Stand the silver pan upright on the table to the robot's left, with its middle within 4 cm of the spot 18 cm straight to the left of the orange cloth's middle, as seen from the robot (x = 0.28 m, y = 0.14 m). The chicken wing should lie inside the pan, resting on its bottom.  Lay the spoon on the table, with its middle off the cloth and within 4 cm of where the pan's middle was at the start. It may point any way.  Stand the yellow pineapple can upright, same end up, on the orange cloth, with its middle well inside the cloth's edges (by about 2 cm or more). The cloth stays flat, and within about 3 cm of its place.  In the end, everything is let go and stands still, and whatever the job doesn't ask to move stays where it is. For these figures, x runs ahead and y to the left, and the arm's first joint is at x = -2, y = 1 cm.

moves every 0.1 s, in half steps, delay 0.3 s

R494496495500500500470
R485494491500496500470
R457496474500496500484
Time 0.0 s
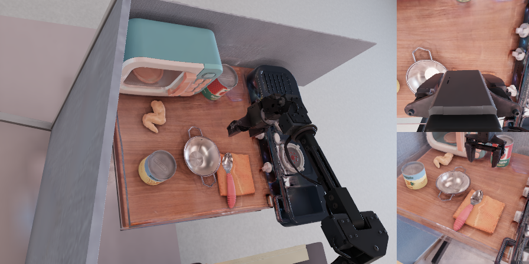C554 R616660332503600499402503482056

R430496456
R400498440500492503500
R382496434502490504500
R375496429502490504500
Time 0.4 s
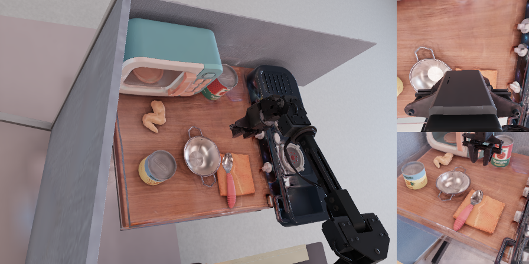C554 R611660328503600498401503486027

R375498426502488504500
R396512438502486501500
R415526447502486501500
R448530462499490502500
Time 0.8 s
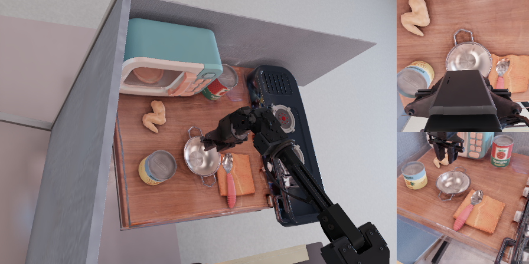C554 R591660316502600499401502488027

R473530476497490500500
R489522489
R496518492
R496512492
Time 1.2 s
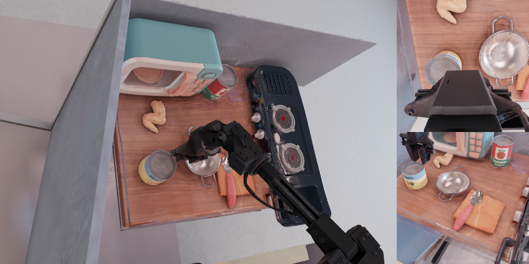C554 R580662311499600502401500484027

R496508492
R496508492
R495510494
R495508494
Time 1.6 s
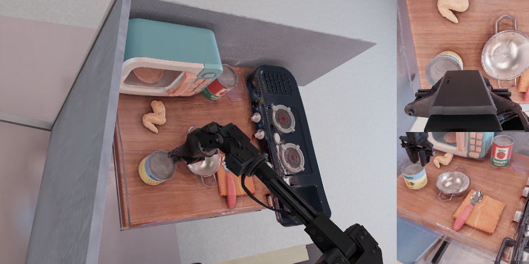C554 R580663311499600502401500483027

R498506493
R498504496
hold
hold
hold
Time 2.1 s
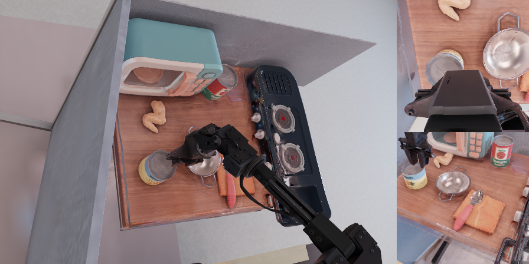C554 R579664310500600501402500482027

hold
R500510500
R500524500
R502532497
R501532496
R500524497
R501518498
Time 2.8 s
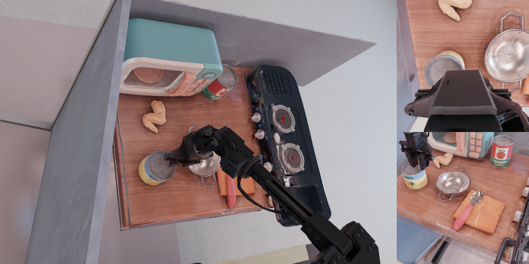C554 R579668310499600502402499483027

R501510498
R501506498
R501504498
R501506498
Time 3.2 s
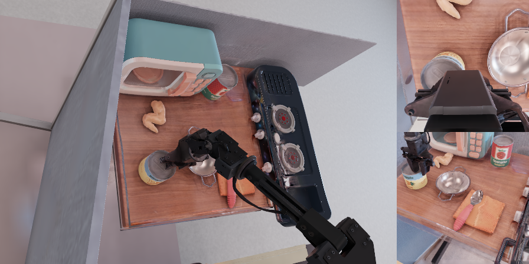C554 R579671310499600501402499482027

R501506498
R501506498
R501504498
hold
R501504498500500500473
R501504498500500500473
R506504499500502497488
R507504498498500496493
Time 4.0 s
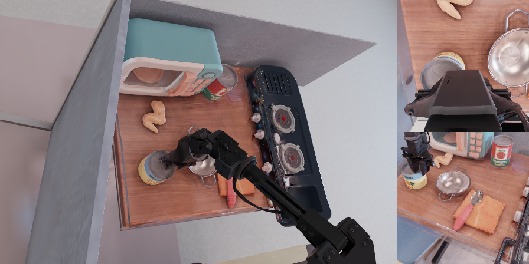C554 R578671310498600502402499482020

R506502499498500499493
R504502498498500499493
hold
hold
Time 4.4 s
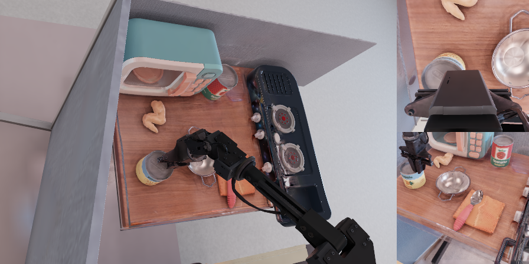C554 R577671310497600503402497482008

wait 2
R500490500
R500480500
R502448501
R502416504
R523414513508500503493
R545422520512502507493
R588446523510502507493
R618464523508504506493
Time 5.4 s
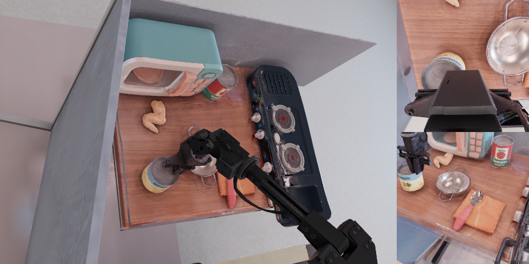C554 R580667307503600495402502482008

R637472525509510505493
R640472528511512506493
R643474527509512505493
R645476528512512504493
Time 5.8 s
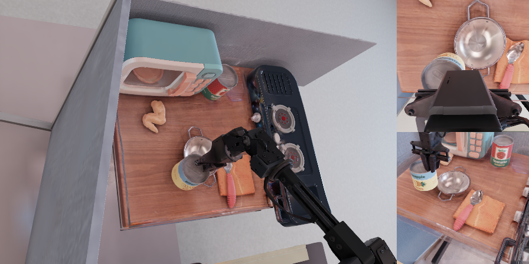C554 R600661308502600495403501478008

R637478525510514503493
R631478523510514503493
R598488517510512503493
R567496514510512500493
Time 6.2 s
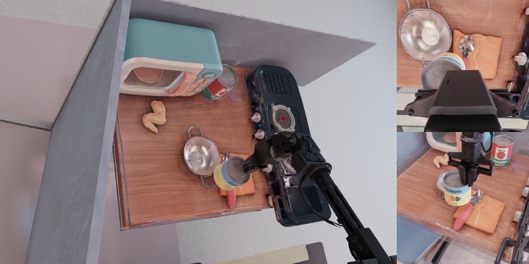C554 R626660311501600495402500478008

R535520514508506499493
R514540511507504500493
R505538509
R503530510
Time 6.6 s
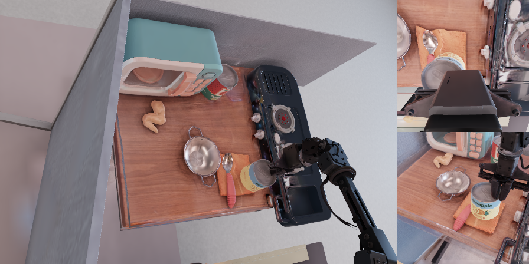C554 R639661312501600498402500482008

R501512511507500500493
R501502511507500500493
R500500510506502499493
R500498510506502499493
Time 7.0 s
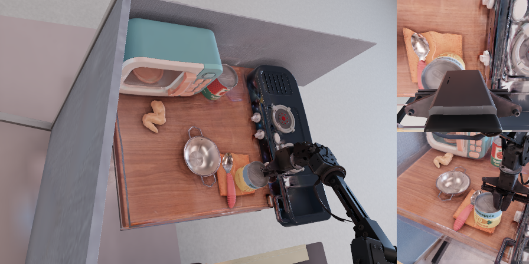C554 R640669313501600499402501481008

R500500510
R500500510504504501493
R500498510504504501493
R501498511506502499493
R500498510
R500498510506504502493
R500498510506504502519
R501498511506502499519
R498498509504502501513
R496498505
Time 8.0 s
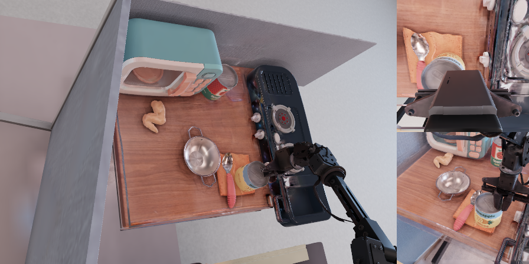C554 R641669313501600500402501481012

R496498505
R498498503
R498498503
hold
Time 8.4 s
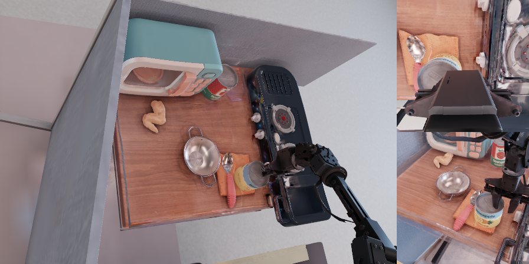C554 R642669314501600501402501482025

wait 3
R500488500
R500476500
R496454502499496502500
R492436504499494502500
R463448519497476510500
R433466531494458518500
R399490543490446523500
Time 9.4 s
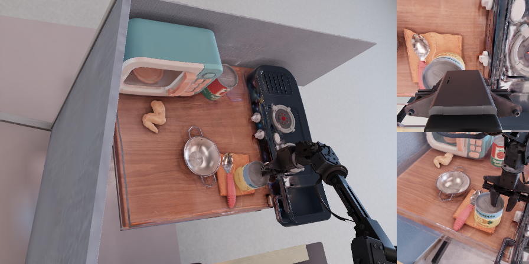C554 R640666314499600497402498481025

R377508549486440525500
R385540540483438525500
R399564533483440525500
R441564515485462513500
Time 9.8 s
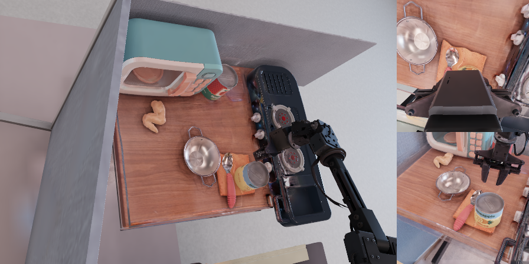C554 R626661321486599493412485456025

R474554505491480505500
R492524501496490502500
R503506502
R503494502
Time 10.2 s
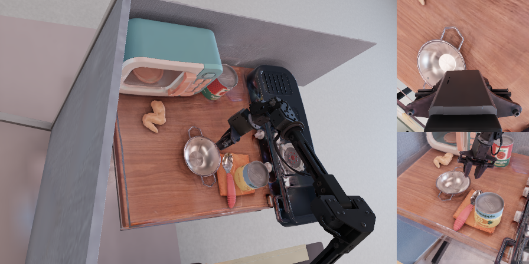C554 R609672327478595477434468432025

R505490504
R505490504
R505490504
R505490504
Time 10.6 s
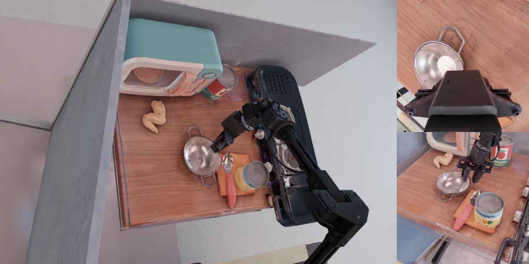C554 R608676327478594474436466431025

R505490504
R505490504
R503494502
R504496501
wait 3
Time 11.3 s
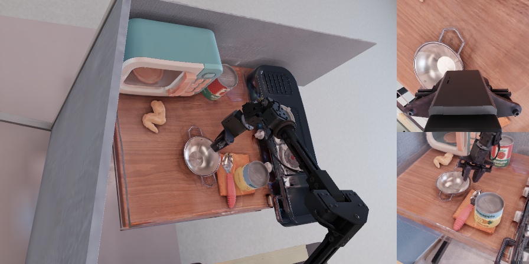C554 R608675327478594474436466431025

R498508499
R494516501
R493522500
R494524501
R494524498
R494518498
R494512498
R495508496
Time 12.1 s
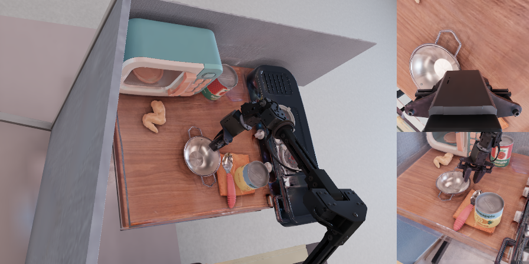C554 R608678328478595476436467430025

R497506498
R497506498
R497506498
R496504499
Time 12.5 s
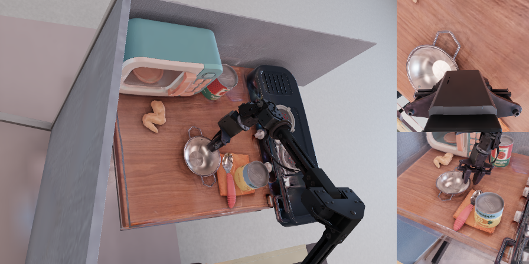C554 R608679328478594476436467430025

R497504498
R497504498
hold
hold
hold
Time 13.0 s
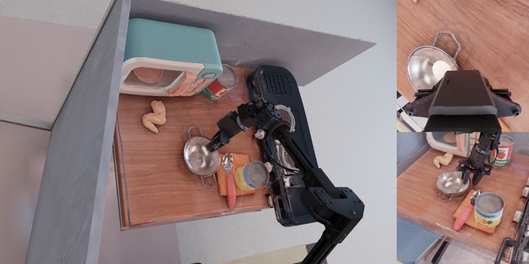C554 R607679328478594475436467430025

hold
R500500500502500501475
R502500501500500500475
R502498501500500500489
R502500501500500500495
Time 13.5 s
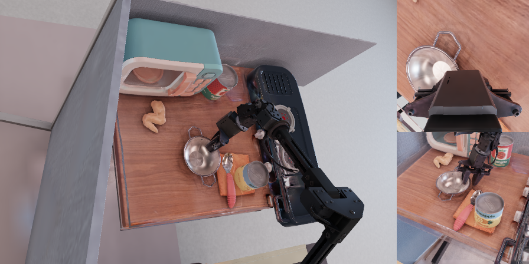C554 R607679328478594475437467430019

hold
hold
hold
hold
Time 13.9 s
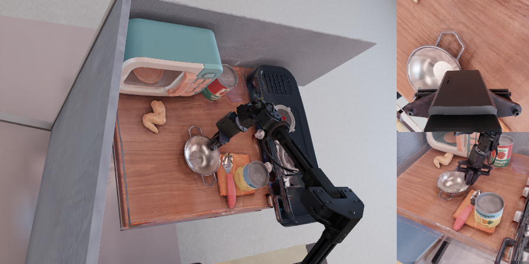C554 R607679328477594475437467430006

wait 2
R500490500
R500480500
R497458498
R494438495502502501496
R470448477503510500496
R448462460506514499496
R427478441504514501496
R416488435506514502496
R434508451505508504496
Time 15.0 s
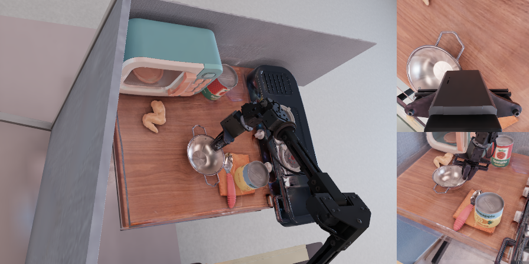C554 R605673324477594474433465435006

R453526469503504502496
R477530484
R490530493
R494518498
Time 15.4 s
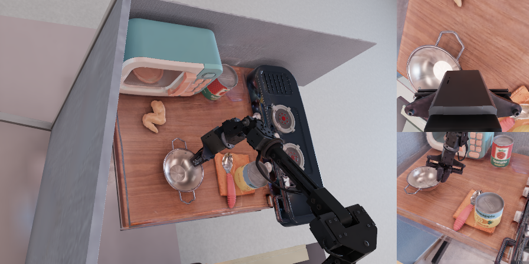C554 R591676313474594478427466441006

R495512496
R494502501
R496500499
R496500499
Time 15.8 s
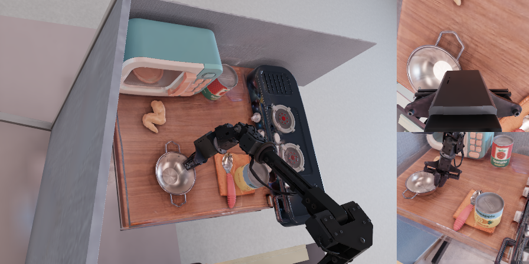C554 R591679313474594479425467442006

R496498499
R496498499
hold
hold
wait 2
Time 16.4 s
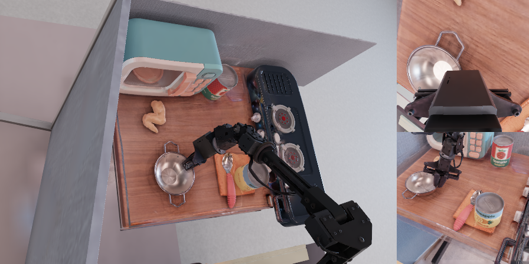C554 R590679313473594479425466442006

R500500500500500500524
R500500500500500500524
R500500500500500500516
hold
hold
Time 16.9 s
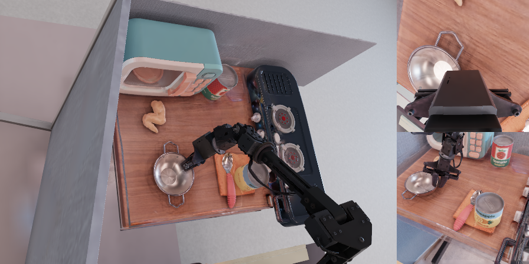C554 R590679313473594479426466442026

hold
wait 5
R500490500500500500512
R500480500500500500512
R503458500501502498506
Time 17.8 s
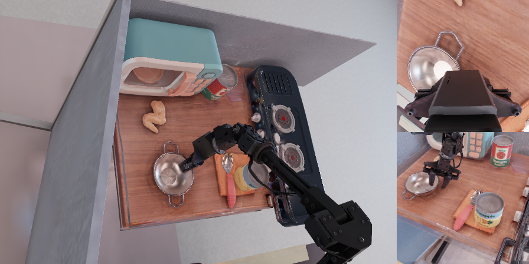C554 R590679313473594479426466442028

R506440499
R528450486512516494500
R552470475521532486500
R584482456526542482500
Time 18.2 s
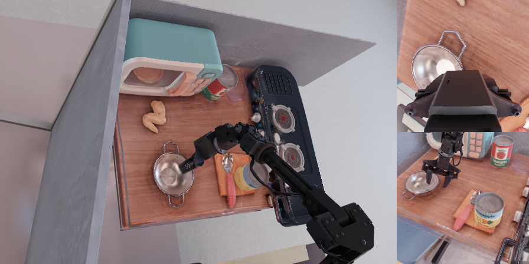C554 R590676312473594479425465443039

R608486449530544480500
R615484455531548479500
R612484463532552482500
R584496474527542485500
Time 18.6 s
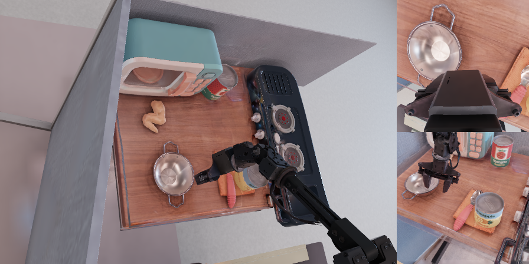C554 R600672304480598495412480457039

R558508484520532487500
R529516495510516493500
R514520498502506497500
R507516500
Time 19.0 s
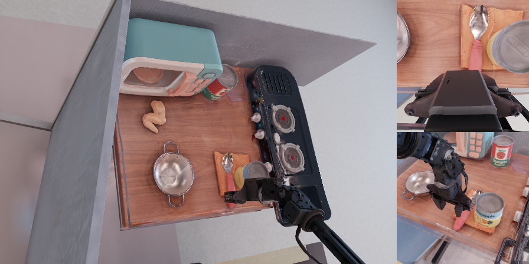C554 R620673296496598519401498486039

R506510499
R506506499
R506504499
R506502499
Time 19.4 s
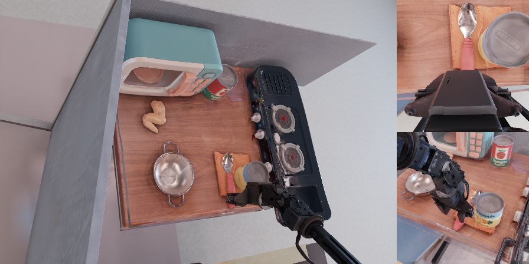C554 R621674297497597522401499488039

R506502499
R506502499
R503502500
hold
hold
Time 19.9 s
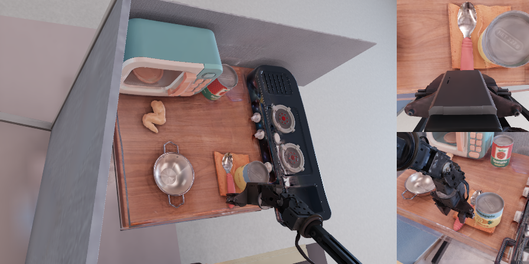C554 R621675297497598522401500489039

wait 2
R505510504
R507522508
R506530505
R503530502
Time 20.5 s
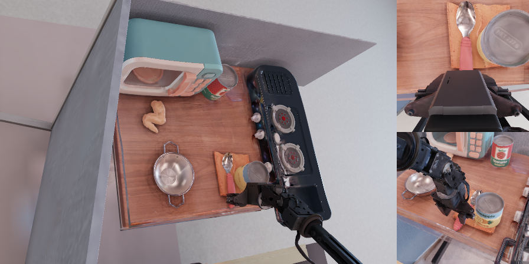C554 R621675297498597522401500489039

R501524498
R501518498
R500510497
R498504499
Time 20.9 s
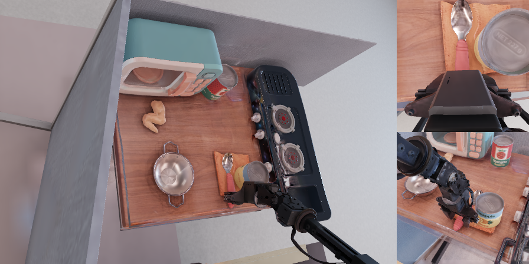C554 R623681298498597522401501489039

hold
hold
hold
R497500500502500501461
